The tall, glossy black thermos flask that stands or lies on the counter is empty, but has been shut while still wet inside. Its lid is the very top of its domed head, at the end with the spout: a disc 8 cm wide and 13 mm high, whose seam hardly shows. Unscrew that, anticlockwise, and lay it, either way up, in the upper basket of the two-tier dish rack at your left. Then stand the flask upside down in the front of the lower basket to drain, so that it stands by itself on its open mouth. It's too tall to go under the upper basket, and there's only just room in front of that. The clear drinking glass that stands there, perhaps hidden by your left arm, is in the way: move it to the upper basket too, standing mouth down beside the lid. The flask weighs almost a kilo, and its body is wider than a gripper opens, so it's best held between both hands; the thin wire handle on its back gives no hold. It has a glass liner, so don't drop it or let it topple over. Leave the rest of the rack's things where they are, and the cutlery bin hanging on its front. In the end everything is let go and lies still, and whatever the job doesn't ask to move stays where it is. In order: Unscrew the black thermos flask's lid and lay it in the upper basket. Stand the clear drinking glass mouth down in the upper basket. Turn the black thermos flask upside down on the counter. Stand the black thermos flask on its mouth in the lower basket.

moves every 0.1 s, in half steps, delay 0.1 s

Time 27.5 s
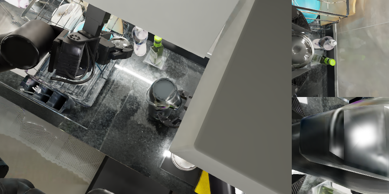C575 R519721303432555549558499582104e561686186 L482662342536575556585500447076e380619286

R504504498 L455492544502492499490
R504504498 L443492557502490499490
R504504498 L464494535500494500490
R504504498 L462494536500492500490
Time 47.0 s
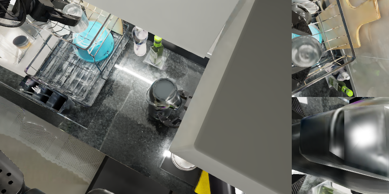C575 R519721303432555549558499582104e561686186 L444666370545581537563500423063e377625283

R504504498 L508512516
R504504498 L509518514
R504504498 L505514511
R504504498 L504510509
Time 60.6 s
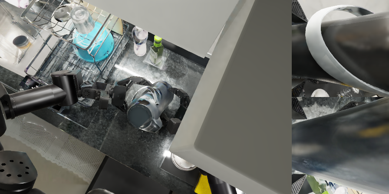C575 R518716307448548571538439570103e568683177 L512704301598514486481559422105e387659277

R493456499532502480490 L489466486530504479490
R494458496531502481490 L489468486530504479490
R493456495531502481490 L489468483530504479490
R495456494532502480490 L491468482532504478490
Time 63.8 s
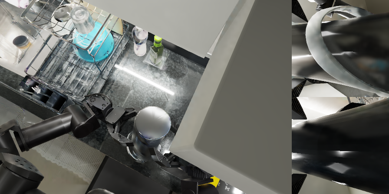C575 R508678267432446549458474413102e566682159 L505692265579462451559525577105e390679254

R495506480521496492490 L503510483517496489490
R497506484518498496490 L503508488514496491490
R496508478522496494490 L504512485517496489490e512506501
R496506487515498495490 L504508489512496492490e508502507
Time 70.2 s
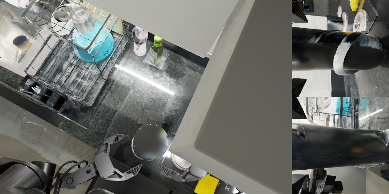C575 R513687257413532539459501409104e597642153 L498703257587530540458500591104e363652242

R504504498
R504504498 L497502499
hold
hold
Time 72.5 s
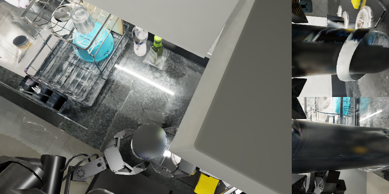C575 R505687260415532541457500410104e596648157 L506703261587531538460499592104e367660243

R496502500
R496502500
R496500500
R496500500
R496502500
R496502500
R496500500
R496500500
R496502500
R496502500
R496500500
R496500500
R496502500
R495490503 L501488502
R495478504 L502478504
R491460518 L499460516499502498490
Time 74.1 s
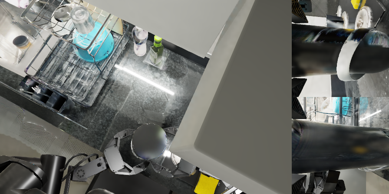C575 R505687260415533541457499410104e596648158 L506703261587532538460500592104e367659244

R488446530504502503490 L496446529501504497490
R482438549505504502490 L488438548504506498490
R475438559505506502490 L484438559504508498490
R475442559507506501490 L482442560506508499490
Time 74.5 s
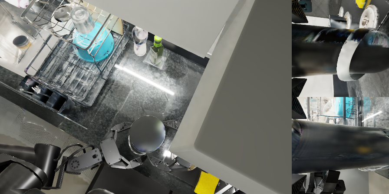C575 R503678268416533544453498412104e596650165 L503694269588533534464502593103e366646256

R474450553507504501490 L482450553506506499490
R475460545505502502490 L483460546506506499490
R479468539503502501490 L484468539504506500490
R475470541503504501490 L481470538505506502490e551376568
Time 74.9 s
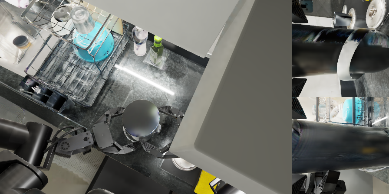C575 R498670278417531547450499413103e594655176 L499686278589532532466501594103e370622273

R472468543503504501490 L476468543505506502490e549380545
R466464550504504503490 L472464552505506502490
R462460554504504505490 L467460556506508504490
R467466543504504505490 L475466544505506502490
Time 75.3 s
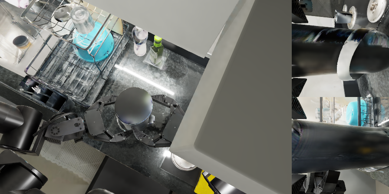C575 R492665287419530550447499415103e591658188 L493681288590534528470499595103e379600281

R464468540504504503490 L471468541507506501490
R454466542504504503490 L461466543505506502490
R455464544504502505490 L462464545505506502490
R453464541505504506490 L460466542505506502490
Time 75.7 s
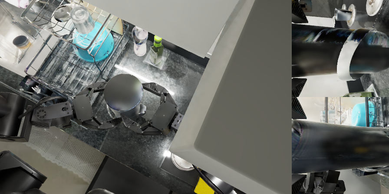C575 R485660296420528553444499417103e586660199 L485676297590535526473497596103e385584278

R448464539504504505490 L455466540506506504490
R449466536504504505490 L456468537504506505490
R446466535505504506490 L455470535504506505490
R441468533505504506490 L450470534504506505490
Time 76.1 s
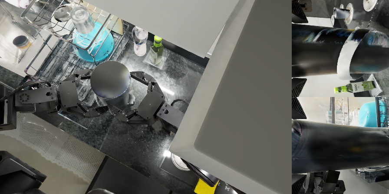C575 R476655303421524557441499419103e578662210 L475671304589538523477494597103e389574274

R443470530505502506490 L451472531505506502490
R441472529505504506490 L450474529505506502490
R437474526505504506490 L444476527504506505490
R440474523505504506490e467494538 L447478524505506506490
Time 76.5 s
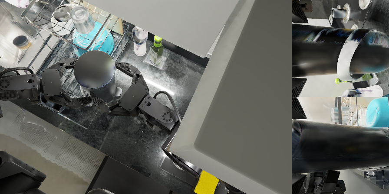C575 R464651309423520560438498421103e570664218 L463667311589541521481491598103e391570271

R440476523506504508490e470492535 L447480524505506506490
R434480525506504508490 L443482524505508506490
R437482522506504508490 L446484522504508505490
R439490521505506511490 L446492522505508506490
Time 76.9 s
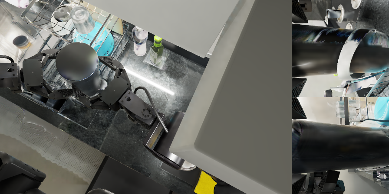C575 R453649314424515564436498424103e563664224 L451664316587545519485488598103e391568269

R441496520505506511490e468498520 L446498522506508508490
R444498518505504511490e477490520 L452502519505506506490
R467492514505502506490 L477496511
R475496512504502507490 L485500510503504501490
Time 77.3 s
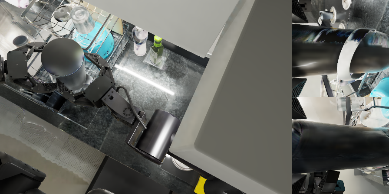C575 R443650318426509566433496426103e557664227 L440665320585549517489484598103e390569269

R477498516505504506490 L486502513504506503490
R478500515504504507490e490492512 L486504513502506504490
R482500513503502505490e498486514 L492504511501506502490
R486498511504502503490 L497502508503504501490
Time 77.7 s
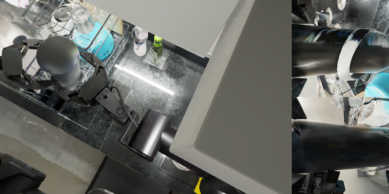C575 R439652321427505568432494427103e554665228 L436667323584552516492483598103e389570270

R487496506 L500502504
R490498507503500505490 L500502504
R491498509503500505490e502490508 L501502506502504499490
R491500509503502505490e503486510 L501504506503504501490
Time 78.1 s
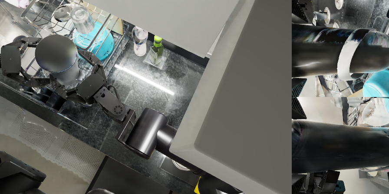C575 R438653322427503568432493427103e553664229 L434668325583553516492482598103e388572271

R493498508 L503502505
R495494504 L507500501
R496490502 L508496498
R498488501 L510494497
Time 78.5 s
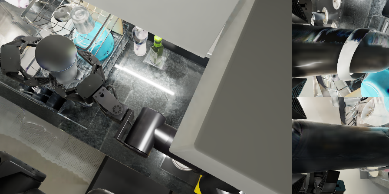C575 R437654323427503569431493428103e553663230 L433669326583554516493481598103e387573271

R498488501 L510494497
R498490501 L510494497
R498490501 L510494497
R498492501 L508496498
R498492501 L508496498
R498492501 L510496497
R497492499 L509496496
R497492499 L509496496
R498492501 L509496496
R497492499 L509496496
R497492499 L509496496
R497492499 L509496496
R495504504500500500490 L506508499498504496490
R493514508499500498490 L506518504497504495490
R489530510497500495490 L504534505496502493490
R487540511497500495490e495488512 L502544504496502493490
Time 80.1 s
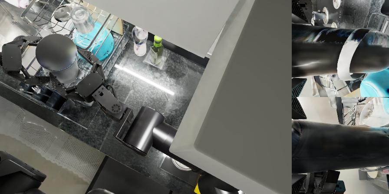C575 R436658325428504569430494428103e552663231 L433673328584552515493482598103e385578273

R486550509497498495490e494490510 L501554502496502491490
R488552508497498495490 L504556503496502491490
R493552504 L506556499497504495490
R496546500 L509550496
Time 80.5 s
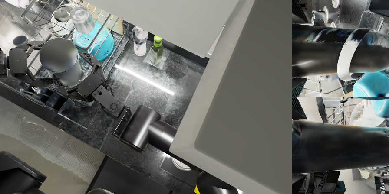C575 R435669327428508569430496428103e551662232 L432684330586549515492484598103e380588276

R496532497e499502498 L507534492
R496524495e500498500 L506526490
R496520497 L508522494
R496518497 L509522491
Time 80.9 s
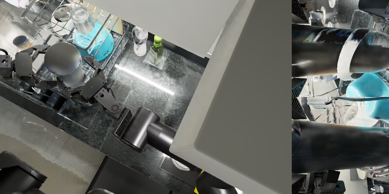C575 R435675327428509569430495428103e550663231 L432690330586549514492484598103e377594277

R496514495 L507518492
R496512495 L507514492
R496508495 L507510492
R494506496 L506510490
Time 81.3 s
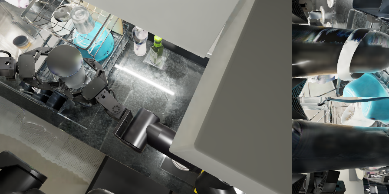C575 R435678327428509569430495429103e550664231 L432694330586549514492485599103e376598278

R494506496e503492505 L507510492
R495506498 L507508492
R495504498 L507508492
R495502498 L505504493
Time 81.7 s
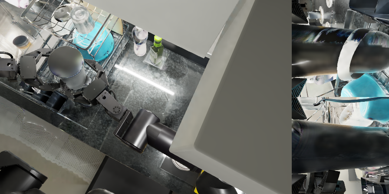C575 R435680327428508569430495428103e550663231 L433695330586549514492484598103e375599278

R494500496 L505504491
R493500495 L504504489
R493500495 L504504489
R493500495 L504504489
R493500495 L504504489
R493500495 L504504489
R493500495 L504504489
R493500495 L504504489
R493500495 L504504489
R493500495 L504504489
R493500495 L504504489
R493500495 L504504489
R493500495500498500514 L504504489
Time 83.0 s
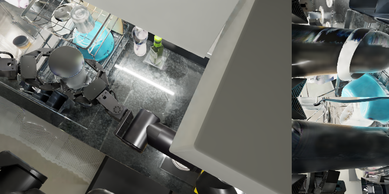C575 R436680327428508569430496429103e550663231 L433695330586548514492484598103e375600278

R493500495 L504504489
R493500495 L504504489
R495500494 L505504491
R495500494 L503504492
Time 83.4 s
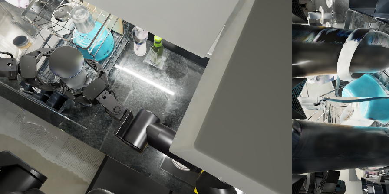C575 R436680327428508569430496429104e550663231 L433695330586548514493484598103e375600278

R498500492 L499502494496502497490
R499500489 L495502498496502495490
R505502488 L489502505494500492490
R510504488 L482502513492498493490
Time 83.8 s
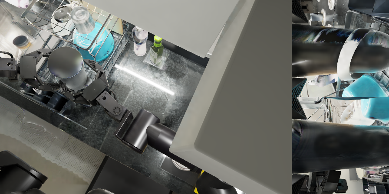C575 R435679326428507569431495428104e550663230 L433695329588546512494486599103e374602277

R515508490 L479502517491498491490
R519510489 L476502519491498486490
R522510485 L474502519491498486490
R523512484 L477502520491498486490
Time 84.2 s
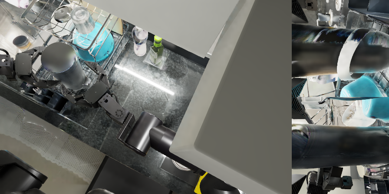C575 R437678323427506568431495428104e554664229 L428695332592539509493495600103e371611275

R527512482 L482502518493498490490
R529512481 L487502515496498493490
R522512485 L490500512497498495490
R519512489 L492500511
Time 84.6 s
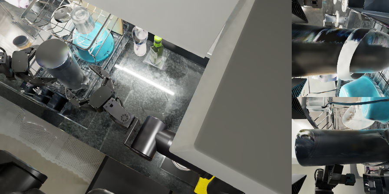C575 R441678320427507569431495428104e558664226 L425695334594533507493499600103e369617274

R517510489 L494500510497498499490
R518512491 L495500509
R518512491 L495500507499498498490
R518512491 L495500507
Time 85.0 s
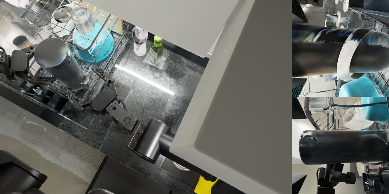C575 R443677317427507568431495427104e561664225 L424695335594533506494500600103e368619273

R516512492 L495500507499496498490
R511512495 L495500507
R508512498 L496502506
R506512499 L496502506
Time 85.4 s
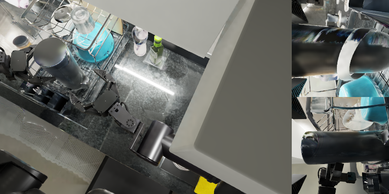C575 R445677316427507568431495427104e563664224 L424695335595532506493500600103e368620273

R507512501 L496500506
R507512501 L496500506
R504508500 L495502504
R503506501 L497500504
